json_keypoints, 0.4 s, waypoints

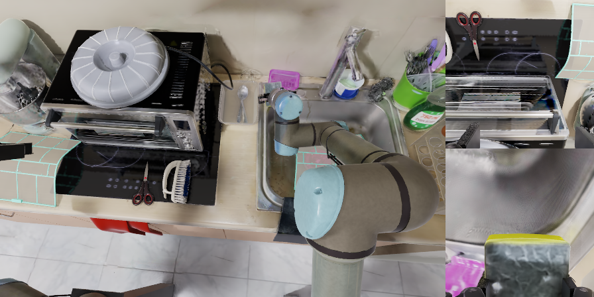R 822 -150 189, 68 6 -73, -17 98 -8, 62. L 373 452 573, 48 2 -88, 0 100 2, 87. Camera 185 -32 1038, 41 7 -91, 8 -100 -4
{"right": {"points": [740.2, -156.4, 276.4, 828.9, -189.7, 192.2, 814.8, -109.3, 185.3]}, "left": {"points": [315.4, 449.6, 678.5, 372.8, 505.7, 574.4, 373.2, 398.5, 572.0]}}

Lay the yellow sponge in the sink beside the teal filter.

{"right": {"points": [732.9, -158.3, 290.1, 818.0, -172.0, 204.1, 810.7, -131.1, 200.4]}}
